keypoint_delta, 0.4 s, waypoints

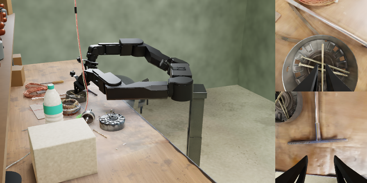R -340 624 2076, -22 97 -14, -52 0 86, 48. L -398 696 1893, -53 81 27, 45 -1 90, 14. Base. Camera 756, 0 34 94, 100 0 0

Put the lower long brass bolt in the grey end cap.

R500500500502500496498500504 L515462489506505500502504492 B500500500
